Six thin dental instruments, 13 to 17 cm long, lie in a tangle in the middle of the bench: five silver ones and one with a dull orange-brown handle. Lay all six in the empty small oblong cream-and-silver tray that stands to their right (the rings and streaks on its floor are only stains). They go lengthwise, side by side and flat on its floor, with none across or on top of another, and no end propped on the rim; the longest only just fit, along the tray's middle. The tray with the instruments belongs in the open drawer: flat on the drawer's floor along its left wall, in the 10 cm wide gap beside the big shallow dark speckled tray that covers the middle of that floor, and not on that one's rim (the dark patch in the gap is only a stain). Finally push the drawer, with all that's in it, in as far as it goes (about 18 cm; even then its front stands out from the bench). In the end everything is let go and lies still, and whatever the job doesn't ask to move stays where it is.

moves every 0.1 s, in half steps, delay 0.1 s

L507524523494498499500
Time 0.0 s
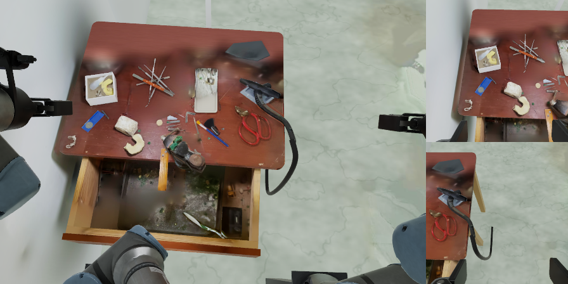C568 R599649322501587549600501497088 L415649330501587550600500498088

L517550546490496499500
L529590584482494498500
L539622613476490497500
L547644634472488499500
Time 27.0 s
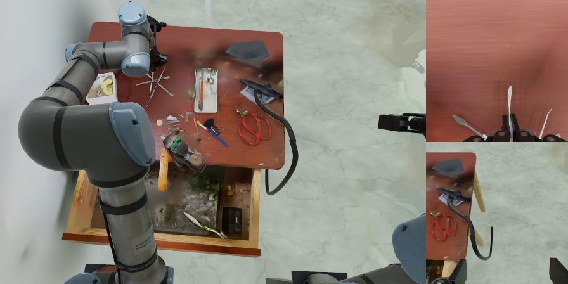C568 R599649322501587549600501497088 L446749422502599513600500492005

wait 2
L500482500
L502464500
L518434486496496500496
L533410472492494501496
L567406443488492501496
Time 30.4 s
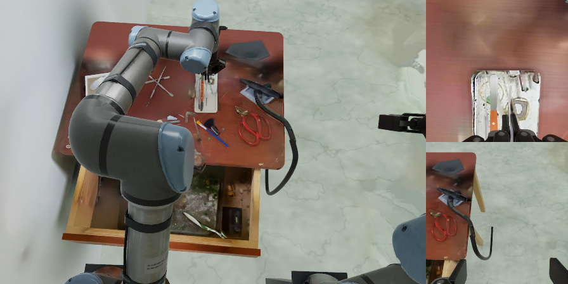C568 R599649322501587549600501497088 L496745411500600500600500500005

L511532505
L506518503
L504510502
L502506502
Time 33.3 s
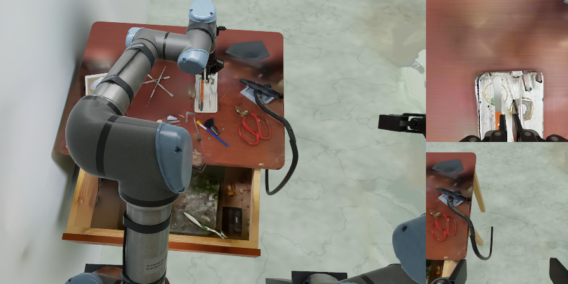C568 R599649322501587549600501497088 L492743410500600502600500493011

L284496439510540497507
L278502436510540497506
L295506440510536499506
L315506447510534499506
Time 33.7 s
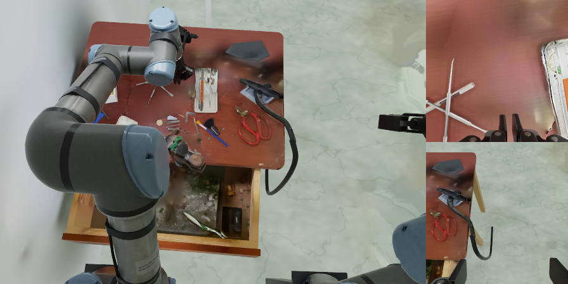C568 R599649322501587549600501497088 L467742404502600506597499477013

L368506461508524499500
L414504474504516498500
L453502485502508500500
L479502492
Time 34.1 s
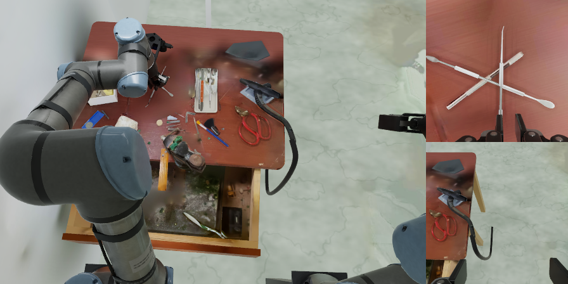C568 R599649322501587549600501497088 L449743399504599510594500466017

L491502495
L496502498
hold
hold
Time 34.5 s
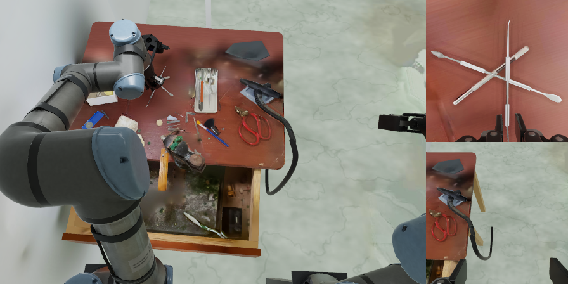C568 R599649322501587549600501497088 L447743398503599510594500465017

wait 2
L507514513
L511528525
L513536528
L513542528
L510542519
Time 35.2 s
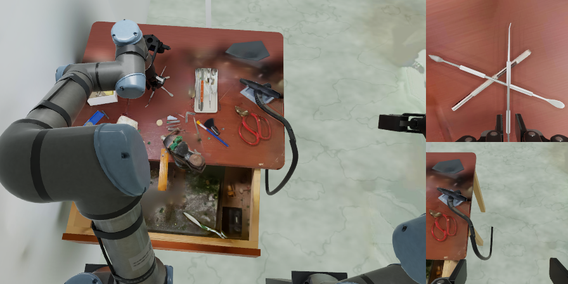C568 R599649322501587549600501497088 L447745400503599510594500465017

L507540513
L505530509
L504522504
L502512502
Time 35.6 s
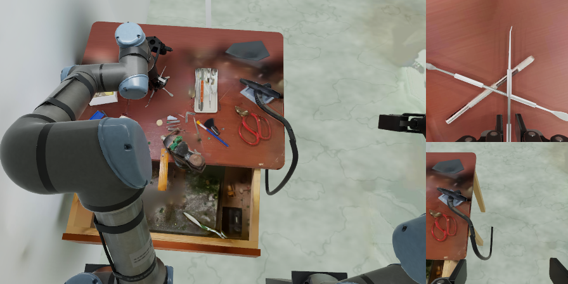C568 R599649322501587549600501497088 L448749402503599510594500465017

L502508502
L502504502
L502504500
L502502500500500498483
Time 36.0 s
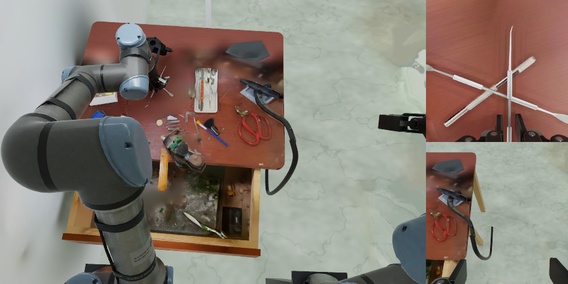C568 R599649322501587549600501497088 L448750402503599510594500465017

L502502500500500498483
L502500500500500498483
hold
L498500500500500500493
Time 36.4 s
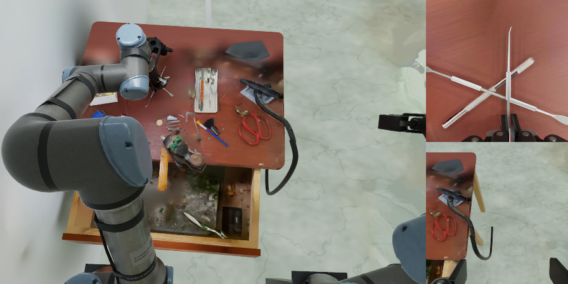C568 R599649322501587549600501497088 L449751402504599510594500465006

hold
hold
hold
hold
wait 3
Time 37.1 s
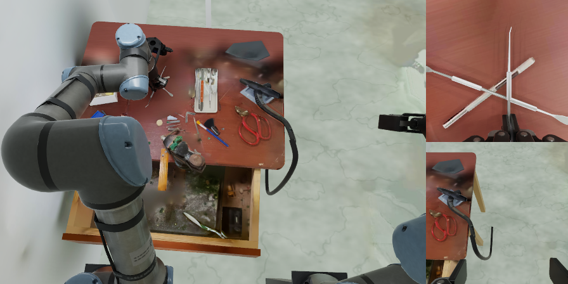C568 R599649322501587549600501497088 L448751402504599510594500465005

L500478500500498500496
L500456500498496500496
L529416495494482501496
L555380492492468501496
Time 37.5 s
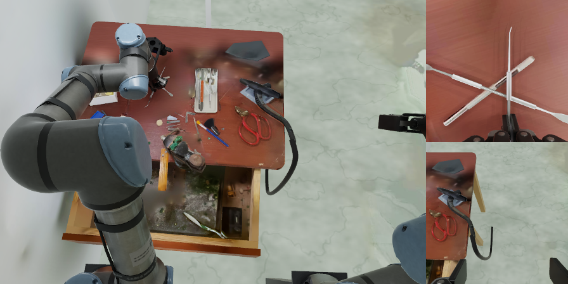C568 R599649322501587549600501497088 L448749402504600509594500466005

L598362485488454503496
L631352477486446502496
L638364475486448502496
L636378475488452503496
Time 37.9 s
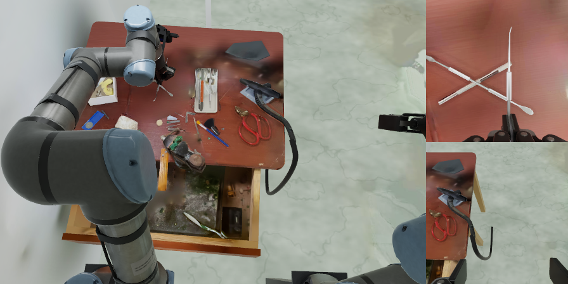C568 R599649322501587549600501497088 L458735400502600505598499482005

L601412481492466503496
L568440488494478501496
L539464492498488502496
L521480496500494500496
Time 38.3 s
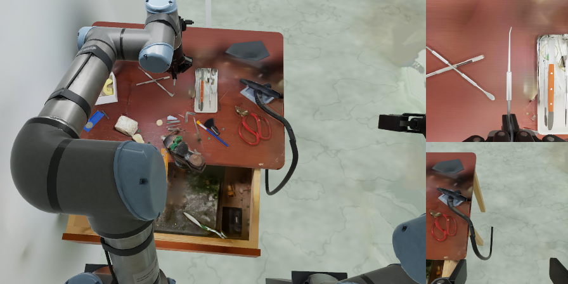C568 R599649322501587549600501497088 L470724398500600500600500498005

L510488499
L506492501
L504494500
L502496500
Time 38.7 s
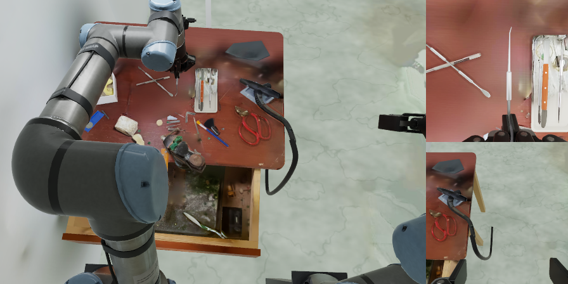C568 R599649322501587549600501497088 L472722398500600500600500500005

hold
hold
hold
hold
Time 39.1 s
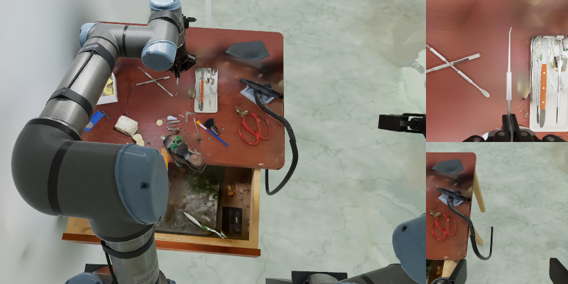C568 R599649322501587549600501497088 L472721398500600501600500500005

hold
L518520502
L538538502
L574570502
L604600504
L620616504
L631626503
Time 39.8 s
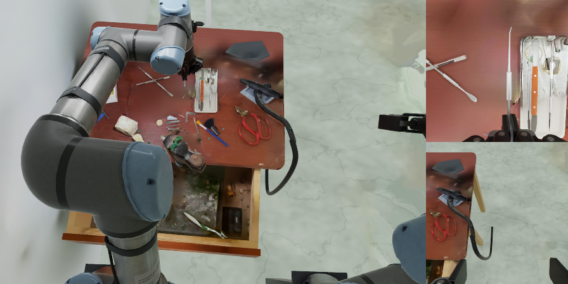C568 R599649322501587549600501497088 L480728398500600501600500499005

L610618503
L588606502
L556588500
L534570500
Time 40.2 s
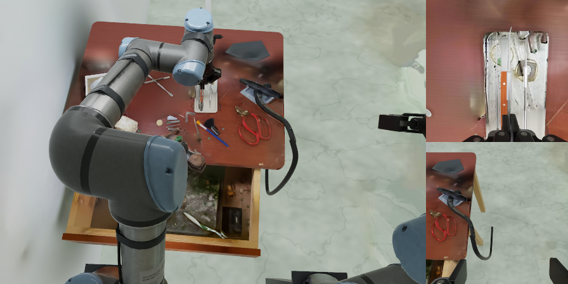C568 R599649322501587549600501497088 L493742399500600501600500499005

L518548500
L508532499
L504520498
L502512498
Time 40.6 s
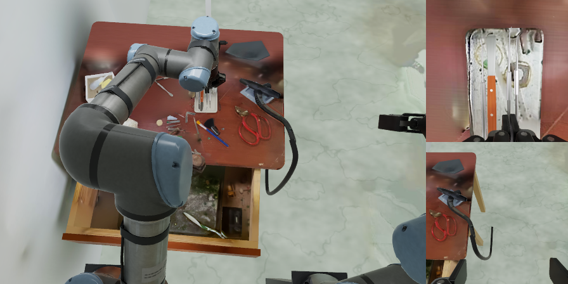C568 R599649322501587549600501497088 L496748399500600501600500499005

L502508498
L500504498
hold
hold
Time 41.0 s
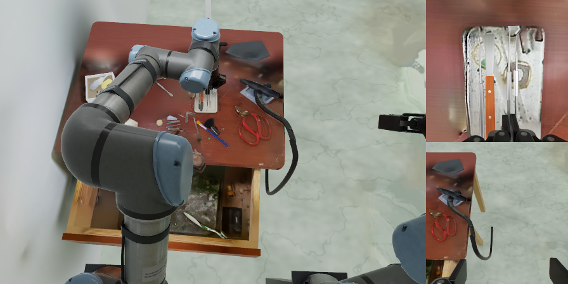C568 R599649322501587549600501497088 L496749399500600501600500500005

hold
hold
L500498500500500500514
L500498500500500500506
L500498500500500500506
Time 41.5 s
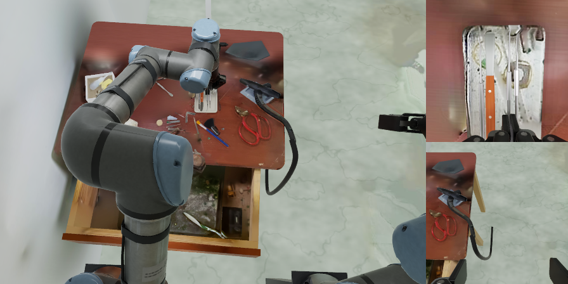C568 R599649322501587549600501497088 L496749398500600501600500500005

L500496502500500500506
hold
hold
L500496502
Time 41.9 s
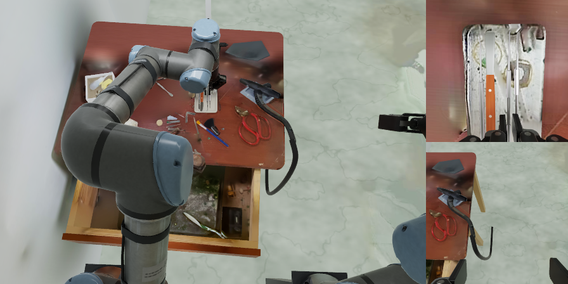C568 R599649322501587549600501497088 L496749398500600500600500500011

hold
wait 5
L498476500500492500500
L494452501500484500500
L457450505502460500500
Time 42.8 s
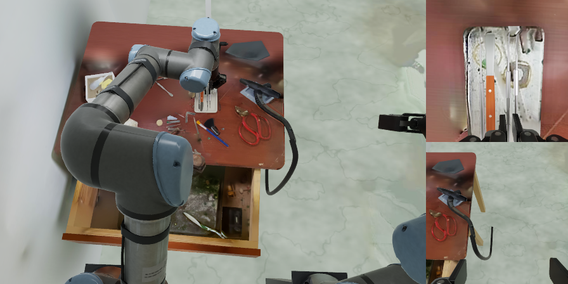C568 R599649322501587549600501497088 L496748399500600501600500500011

L420454511502438502500
L376472514504420502500
L345488517504406502500
L325498518506400503506
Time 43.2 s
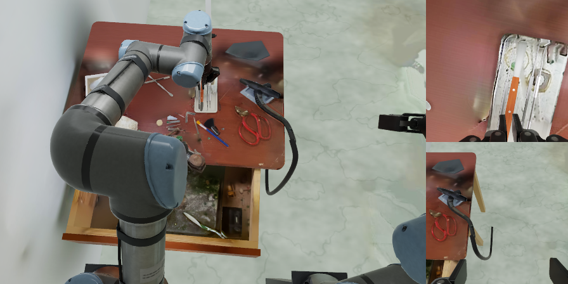C568 R599649322501587549600501497088 L488743400499600502598500522011

L314504521506396503506
L331506519506406503507
L349506515504416502506
L392504510504442502500
